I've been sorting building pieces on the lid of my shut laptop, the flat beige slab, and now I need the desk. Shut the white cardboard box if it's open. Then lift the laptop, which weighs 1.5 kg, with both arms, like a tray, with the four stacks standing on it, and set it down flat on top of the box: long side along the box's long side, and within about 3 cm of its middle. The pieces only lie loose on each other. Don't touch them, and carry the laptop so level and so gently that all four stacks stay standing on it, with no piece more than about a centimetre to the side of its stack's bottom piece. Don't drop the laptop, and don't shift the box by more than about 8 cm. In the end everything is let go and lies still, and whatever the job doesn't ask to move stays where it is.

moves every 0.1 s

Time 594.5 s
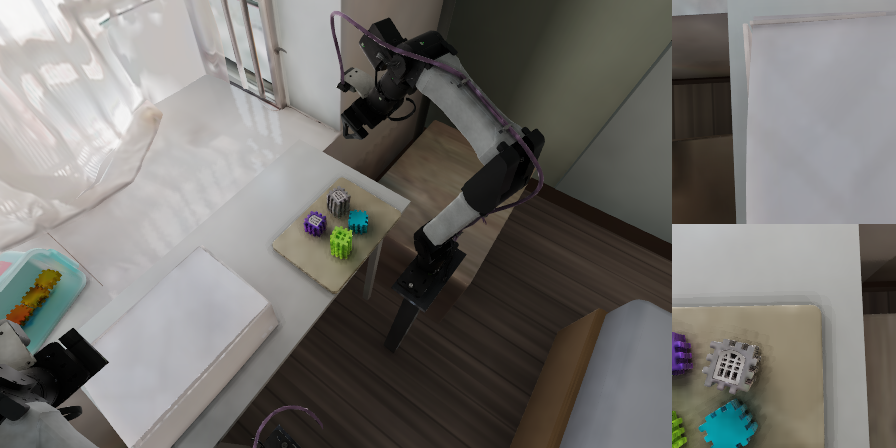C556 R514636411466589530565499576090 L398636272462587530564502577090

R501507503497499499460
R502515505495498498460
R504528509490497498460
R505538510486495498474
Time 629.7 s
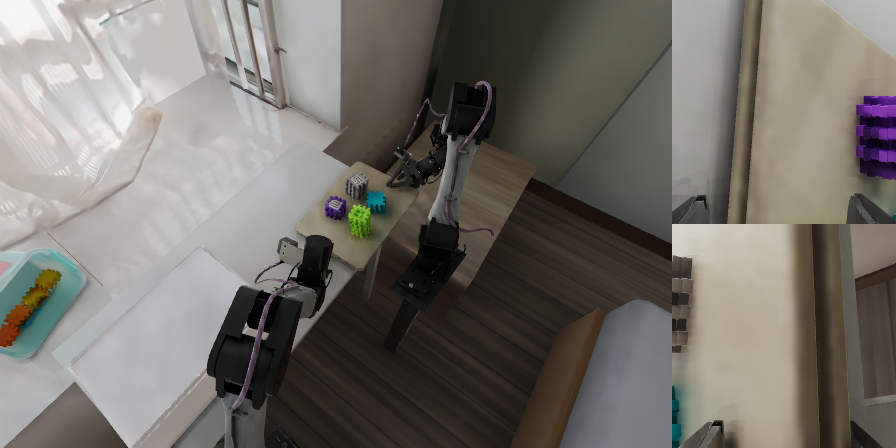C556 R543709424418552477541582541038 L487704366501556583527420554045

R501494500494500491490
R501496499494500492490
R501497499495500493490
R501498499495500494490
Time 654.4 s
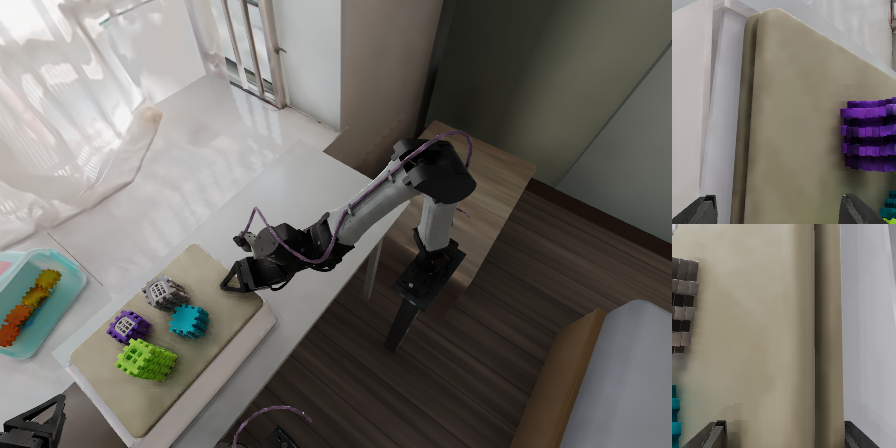C556 R443676328415550484538580546036 L382667265499553585532419550040

R503505500502498498490
R503505499502498498490
R503505499502497498490
R503505499502498498490
R502505498502498498490
R502505497502497498490
R502505499502498498490
R503507500502498498514
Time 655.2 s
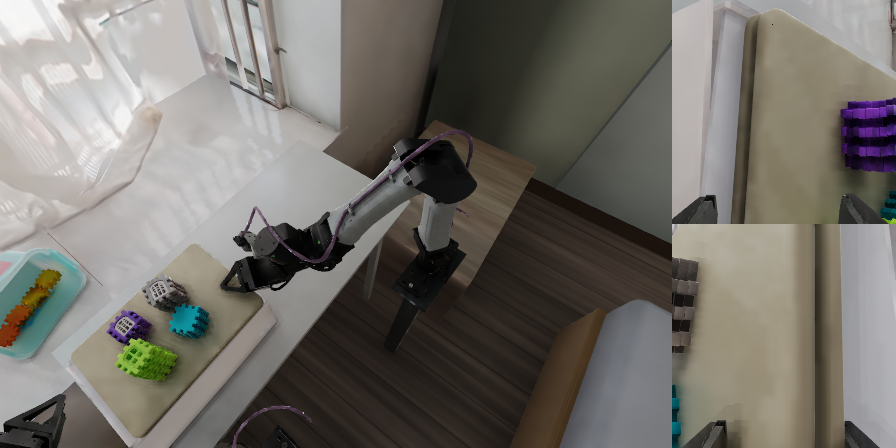C556 R444676328415550484538580547036 L382667265499553585532419550040

R504510500502499497509
R505514502502500495508
R504517504493506495500
R504520505489509494500
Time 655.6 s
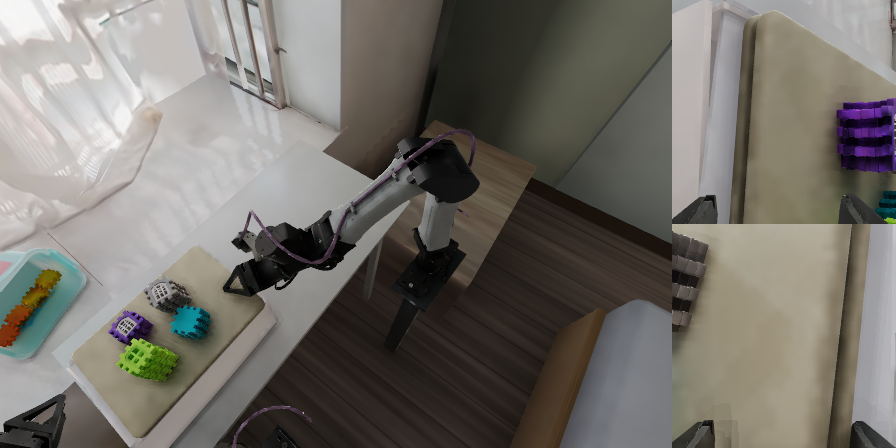C556 R445677328417554485534571561044 L382667265499553585532419550040

R505523507487511493500
R507524509486512492500
R509525511486513492500
R511525513486513492500
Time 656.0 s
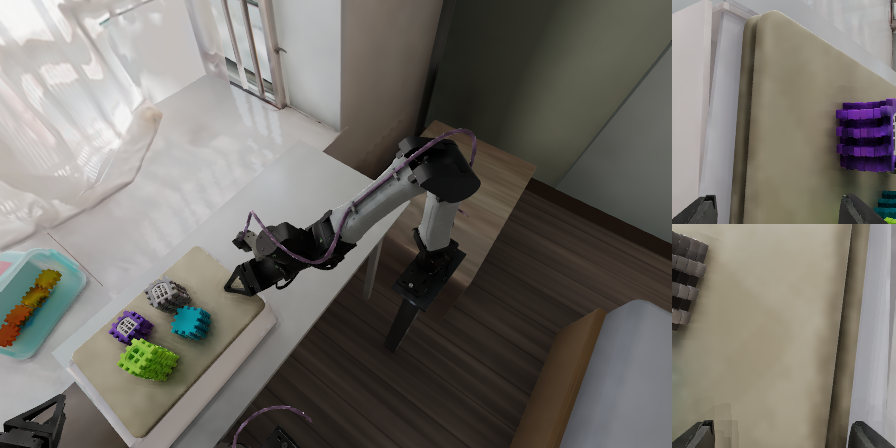C556 R446677329417554485535570562044 L382667265499553585532419550040

R511525515485512492500
R511525514485512492500
R509522512483512493500
R506510508482511497500
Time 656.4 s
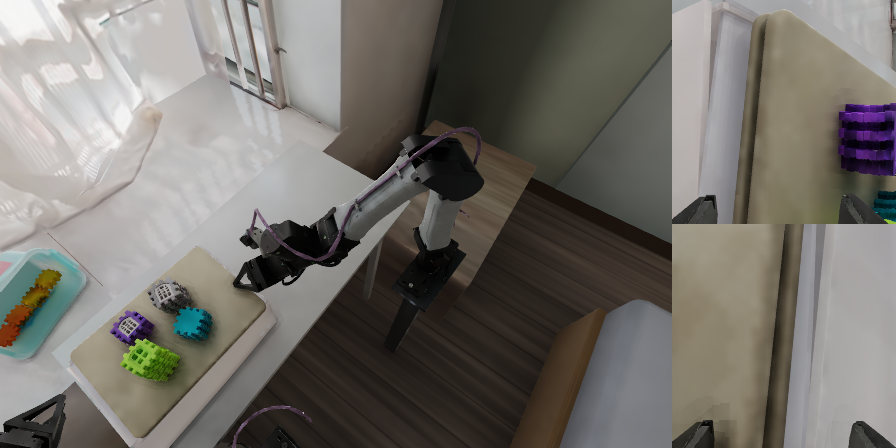C556 R449680333420559489539566564045 L382667265499553585532419550040

R508509510482511497500
R509506512482511497500
R509503512482510498500
R506496509481510500500
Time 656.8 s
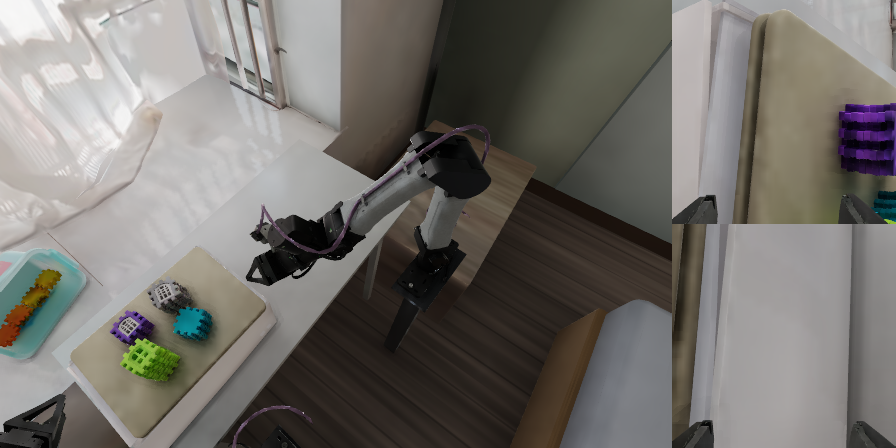C556 R456686340426567493548560564045 L382667265499553585532419550040

R495476501479508507500
R484453493477507515500
R478444489476507518500
R476440488476507519500
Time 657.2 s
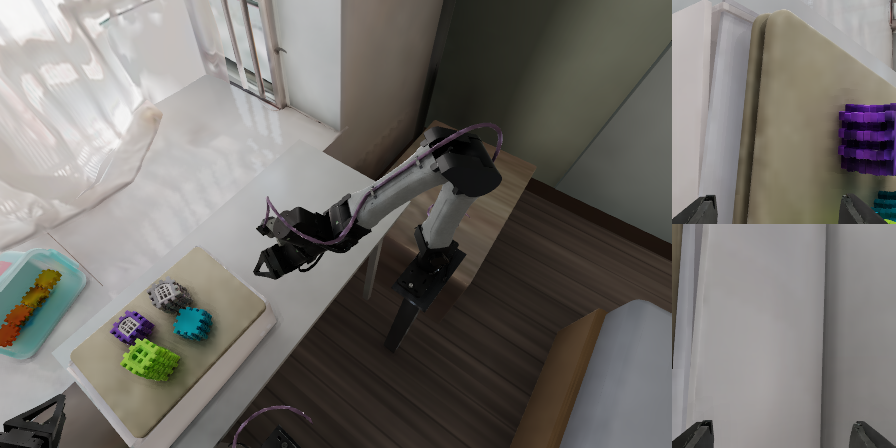C556 R459682341427568492548559565045 L382667265499553585532419550040

R474438487476506519500
R474439488476506519500
R475443488476506518500
R476452489476506516500
